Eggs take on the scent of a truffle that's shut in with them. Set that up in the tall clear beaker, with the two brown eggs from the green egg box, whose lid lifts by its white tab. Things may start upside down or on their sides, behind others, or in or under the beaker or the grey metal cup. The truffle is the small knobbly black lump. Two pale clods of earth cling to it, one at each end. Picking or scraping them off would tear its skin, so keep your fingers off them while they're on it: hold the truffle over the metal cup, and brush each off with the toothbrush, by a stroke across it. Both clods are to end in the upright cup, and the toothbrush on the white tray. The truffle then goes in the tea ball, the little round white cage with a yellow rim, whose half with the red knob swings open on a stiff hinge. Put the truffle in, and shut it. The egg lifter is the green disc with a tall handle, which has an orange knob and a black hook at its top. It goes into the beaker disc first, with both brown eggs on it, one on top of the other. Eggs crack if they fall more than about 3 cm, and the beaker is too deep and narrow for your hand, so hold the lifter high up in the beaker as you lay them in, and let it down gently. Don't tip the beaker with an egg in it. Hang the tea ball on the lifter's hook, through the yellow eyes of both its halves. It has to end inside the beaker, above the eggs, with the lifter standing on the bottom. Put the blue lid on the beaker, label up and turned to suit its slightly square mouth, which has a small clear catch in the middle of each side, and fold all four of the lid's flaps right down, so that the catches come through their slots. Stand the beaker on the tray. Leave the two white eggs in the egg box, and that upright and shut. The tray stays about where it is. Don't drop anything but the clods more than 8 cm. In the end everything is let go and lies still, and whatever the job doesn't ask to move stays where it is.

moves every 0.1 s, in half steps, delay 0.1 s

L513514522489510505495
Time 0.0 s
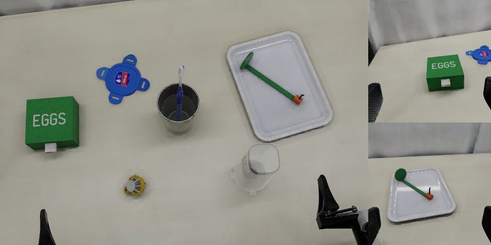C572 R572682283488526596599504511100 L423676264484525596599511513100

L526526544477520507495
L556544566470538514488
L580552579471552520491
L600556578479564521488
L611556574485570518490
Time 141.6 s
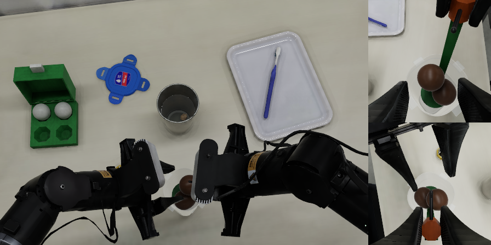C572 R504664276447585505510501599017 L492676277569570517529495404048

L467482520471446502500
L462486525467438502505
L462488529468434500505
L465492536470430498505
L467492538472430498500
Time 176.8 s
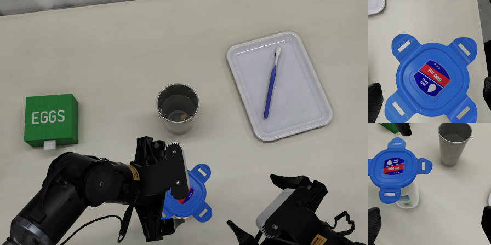C572 R525669269448568551571501571099 L494676274548587509516502401099

R500506500 L503474492510430487500
L503476496511432481500
L500476498511434475500
L496478499510444473500
L494478501508454473500
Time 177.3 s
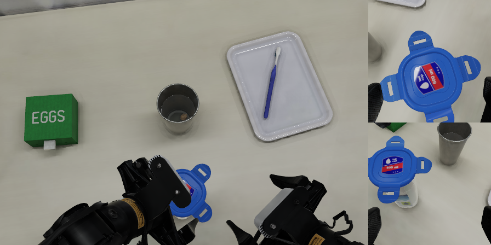C572 R525669269449569551571500570099 L494673272544582538562503422099

L496480501507474481500
L500482500506488489500
L504486499505498495500
L504488499
L504488499
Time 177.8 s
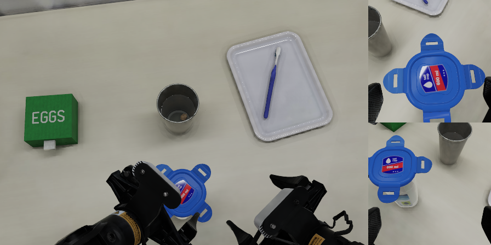C572 R525669269449569551571500570099 L493672272544578544571500430099

L504488499
L504490499
L502492498
L502496500
hold
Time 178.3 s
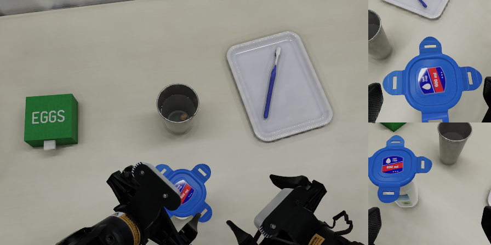C572 R525669269449569551571500570099 L493671272545577545571500429099

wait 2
L509516507
L518532515
L522548519
L520560519498498502500
L511558512
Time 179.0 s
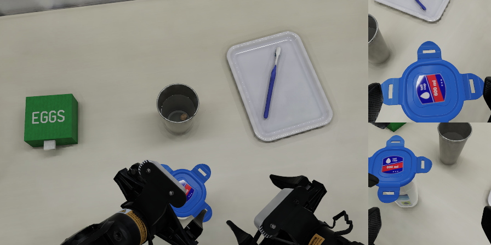C572 R525669269449569551571500570099 L496675274546576546570500429099

L505556507
L499552504
L498552502
L498538502
L494536499
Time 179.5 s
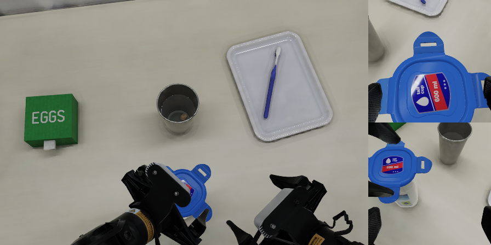C572 R525669269449569551571500570099 L497683275547576546571500429099

L489534494
L487536492
L487534492495498505500
L485536492495498507500
L482540487495500509500
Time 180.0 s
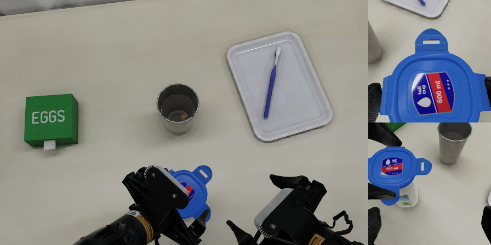C572 R525669269449569551571500570099 L498685275549573548571499430099

L480544485495500509500
L476548483492500511500
L476548485492498513500
L474544486492500515500
L474544486492500515500
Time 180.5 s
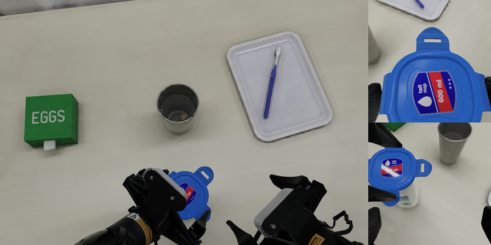C572 R525669269449569551571500570099 L498686274551571548571496430099

L473542488494502517500
L471542488492500517500
L473540490492498515500
L486520496495498509500
L500502502498498500495
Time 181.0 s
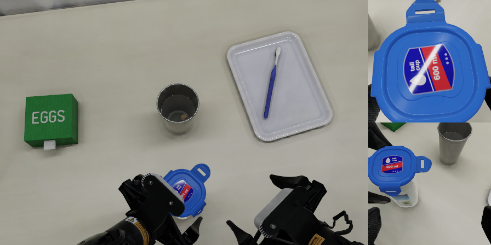C572 R525669269449569551571500570099 L494692272545577545570501429099

L505494505501498496495
L507492505503498496490
L507492505503500496490
L506492503503500496490
L506492503502502498492
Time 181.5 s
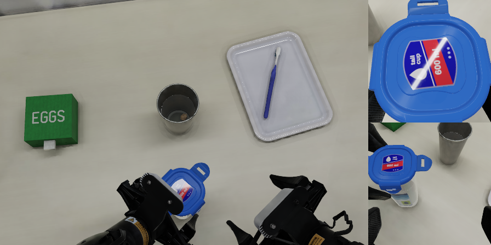C572 R525669269449569551571500570099 L494693272544578545572500430086

L506494501502502498495
L506494503
L504494503
L504494503
L502496500
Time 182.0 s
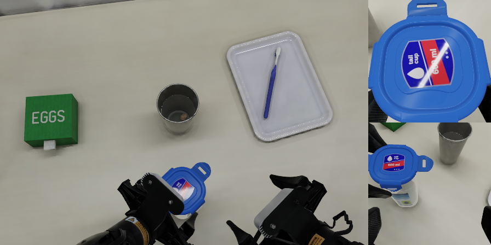C572 R525669269449569551571500570099 L494692272545577546571500430080

hold
hold
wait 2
L500500500500500500520
L500500500500500500520
L500500500500500500511
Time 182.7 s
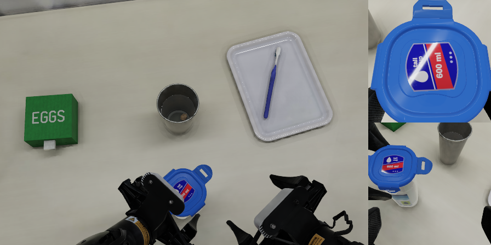C572 R525669269449569551571500570099 L494692273545577546571500430094

hold
L491482491
L482462481
L480438481
L484424486
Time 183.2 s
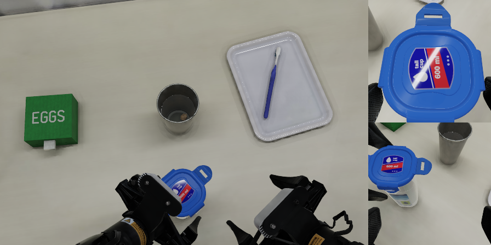C572 R525669269449569551571500570099 L493687272546576547571500430099

L487430488
R486496502 L486440512493502507500
R471494504502502502500 L481450536490502511500
R465490505 L480458544490502513500
R451482507501502506500 L481478554486502514500
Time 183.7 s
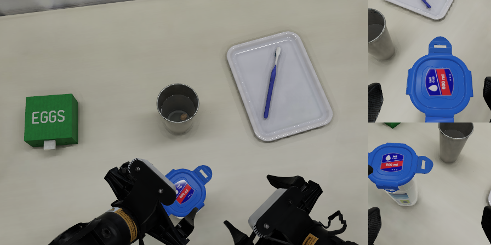C572 R523671269451570551571499570099 L492672275545576546571500430099

R436480510501502506500 L481496564484502516500
R428480510503500506500 L480504574481504518500
R428484510503502506500 L480504572484504516500
R434488509503502506500 L481504564484504516500
R440490508501502506500 L485504554486504512500
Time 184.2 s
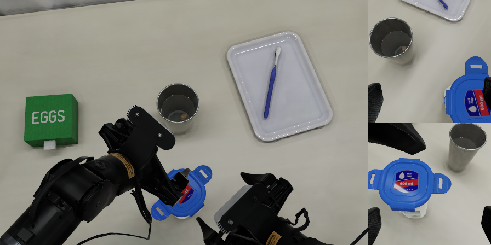C572 R510672271452571552572498569099 L488668293538584540571501430099

R449488507501500506500 L486506543486504512500
R463486505501500506500 L490508527489504509500
R469486506501500506500 L491508519489504507500
R473488506501502506500 L492508515489502507500
R475488505503500506500 L492508513491502507500
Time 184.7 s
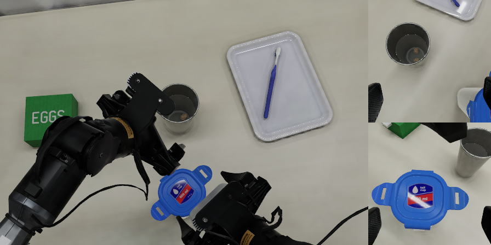C572 R504672271452571551572499570099 L486667301535587535570501429099

R477488505503500506500 L492508511491502507500
R479486505503500506500 L493508509491502505500
R479486503 L493508509491502505500
R479486503 L493508509491502505500
R481486504 L493508505491502505500
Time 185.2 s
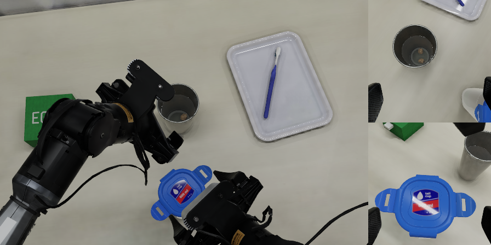C572 R501673272451570552572498570099 L486666305533588534570501429099

R484486502 L496510499493502505500
R488484502 L497510495494502503500
R490484503 L497510494494502503500
R490484501 L497510494494502503500
R492484503 L497510492494500503500
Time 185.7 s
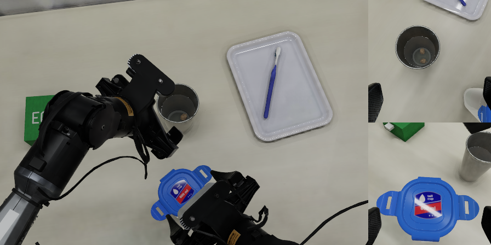C572 R500673272451570552572499569099 L486666306532589533570501429099

R494486501 L497512492
R496492499 L497510494
R498496500 L497506495
L498504498
hold
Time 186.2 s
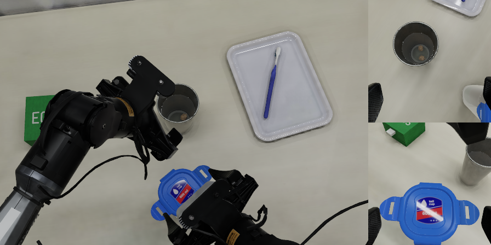C572 R499672272450569553572500569099 L485667305532590531570500428099

hold
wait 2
R491514507500504500500
R482530514498510500500
R477544517498512500500
R479548519500510500500
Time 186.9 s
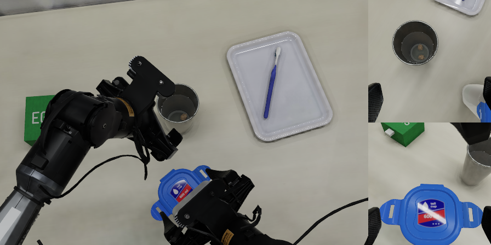C572 R497674273451569554574500568099 L485667305531590530570500428099

R490548515500508500500
R499550508
R506554503
R508554503
R510540503
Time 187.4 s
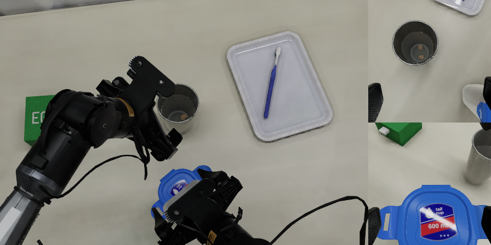C572 R494682275452568555576501565099 L485667305531590530570500428099

R512536500
R515540496
R517544494497502494500
R517544494497502494500
R519548491495502491500
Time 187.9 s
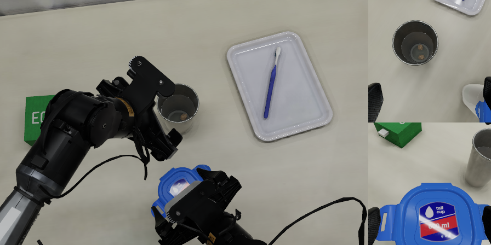C572 R494683276450565557576501565099 L485667305531590530570500428099

R520554489493502491500
R520558485491502491500
R523562483491502491500
R521562483489502490500
R521560483489504488500
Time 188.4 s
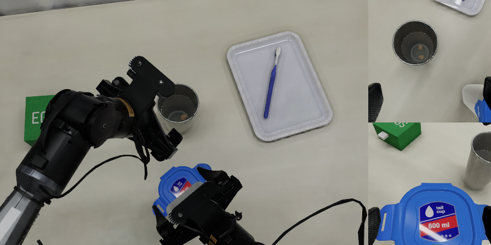C572 R494684276449563559576500565099 L485667305531590530570500428099

R521560483487504488500
R521558483487504488500
R523558483487504488500
R522558485487504488500
R522558485487504488500
R522560485487504488495
R522560485487504488495
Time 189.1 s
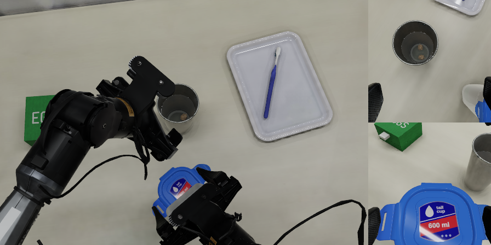C572 R494684276449562559575500566097 L485667305531590530570500428099

R522560485487504488490
R522560485487504488490
R521560483485504490490
R523560483485504490490
R523560483485504488495
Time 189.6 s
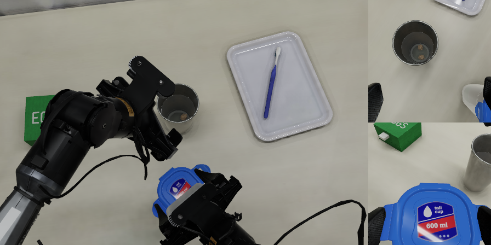C572 R494684276449562559575499566088 L485667305531590530570500428099

R521560483485504488495
R521560483485504488495
R521560483485504488505
R521560483485504490500
R523560483485504490500
R521560483485504488500
R521560483485504488500
R523560483485504488500
R521560483485504490500
R523538483485504488514
R523516483485504488512
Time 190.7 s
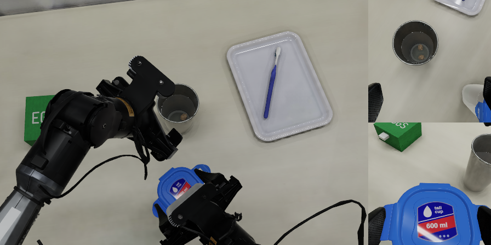C572 R494684276449562559575499566089 L485667305531590530570500428099

R523500483485504490508
R520486487489506492500
R515480492493506495500
R514478498497504495500
R514482502
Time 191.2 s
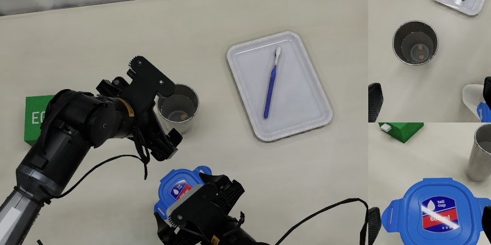C572 R495682273451568554575502566099 L485667305531590530570500428099

R512492502
R512498504
R512500504
R512500504
R512498504
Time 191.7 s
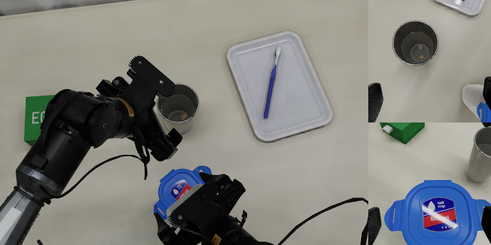C572 R495680273451568554575502566099 L485667305531590530570500428099

R510500503
R506500503
hold
hold
hold
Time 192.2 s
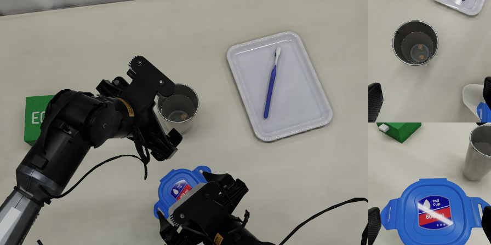C572 R496680273452569555576501565099 L485667305531590530570500428099

R499500508
R498500518
R498500516
R495500509
R494514501
R492526499
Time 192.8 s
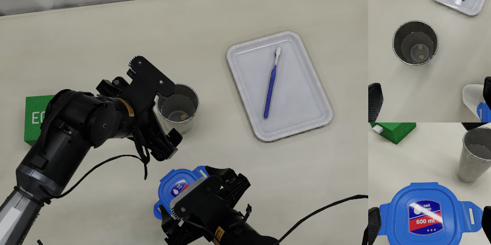C572 R497680276454569556577499564099 L485667305531590530570500428099

R492538497
R496548497
R496540497
R499536496
R501536494
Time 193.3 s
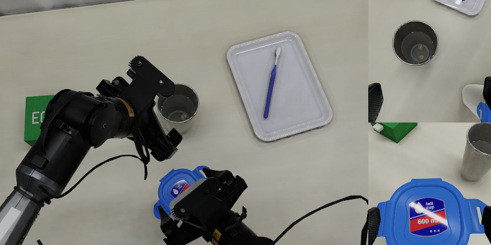C572 R496684276453568556577501564099 L485667305531590530570500428099

R505540493
R505540493499498494500
R507540491499498492500
R508538489499498494500
R508538489499498494500
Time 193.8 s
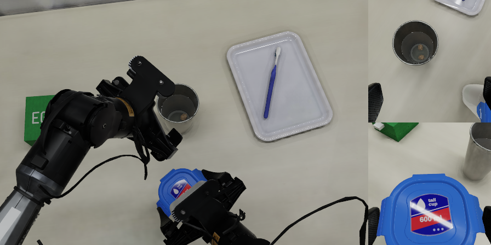C572 R496686275452567556577502564099 L485667305531590530570500428099

R510542487499498494500
R510540489499496494500
R510538489499496492500
R509536491497496490500
R507532491497496490500
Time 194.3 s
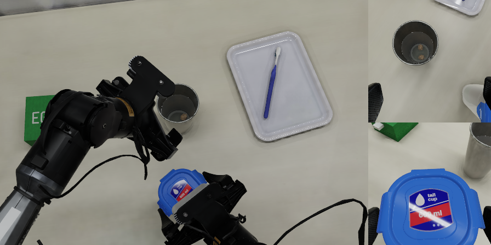C572 R497688275452567557577502564099 L485667305531590530570500428099

R503522492499496494500
R503520492499496496500
R503516494
R499508496
hold
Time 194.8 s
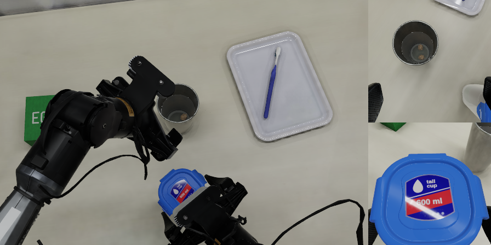C572 R498692274453569555576500565099 L485667305531590530570500428099

hold
hold
hold
hold
hold
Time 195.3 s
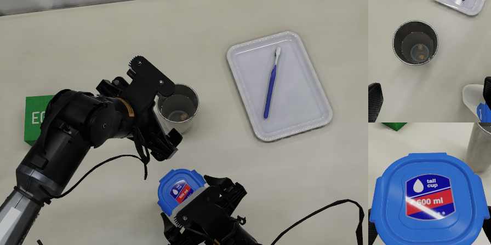C572 R498692274453569555576500565099 L485667305531590530570500428099

R500498500
R498496500
R498498500500500500495
R498498500500500500495
R500498500500502500490
R500496502500502500490
R500496502500502500490
R500496502500502500492
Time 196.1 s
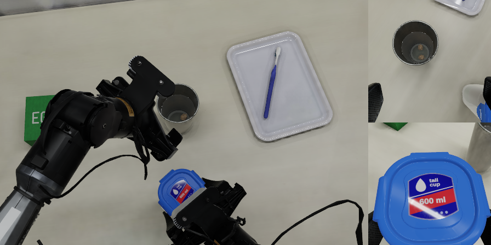C572 R497692273452569555576500565086 L485667305531590530570500428099

R500496502500502500493
R499498504500502500495
R499498504500502500495
R501498504500500500505
hold
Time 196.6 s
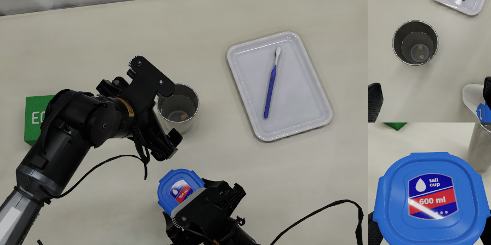C572 R497692273453569555576500565086 L485667305531590530570500428099

hold
hold
R500474500
R500450500
R513434510500506500500
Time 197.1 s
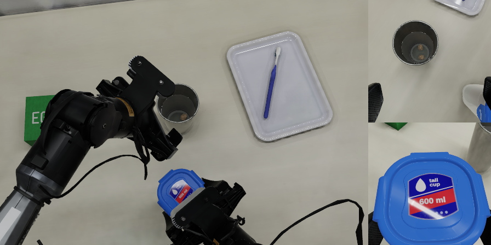C572 R497691273453570554575500566086 L485667305531590530570500428099

R525422524502514502500
R545440542504524503500
R559462554504532503500
R550480545504526503500
R552484545501528504500
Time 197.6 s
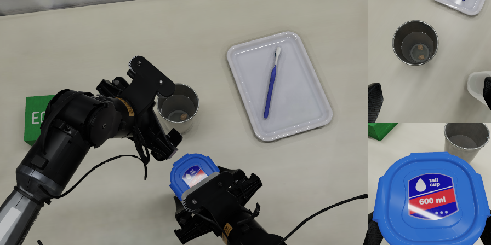C572 R505682280463570561584498554086 L485667305531590530570500428099

R560490549501530504500
R551490541501526504500
R556492546501528504500
R562492551501530504500
R551492541501526504500
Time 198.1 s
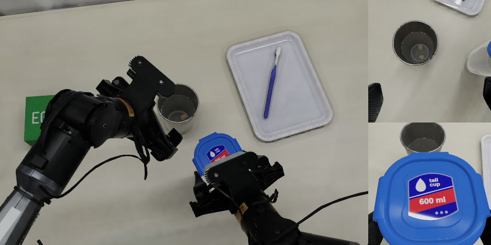C572 R514681288473570566592499539086 L485667305531590530570500428099

R557492544504528503500
R562492549504530503500
R553490541504526503500
R557490544504528503500
R562490549504530503500
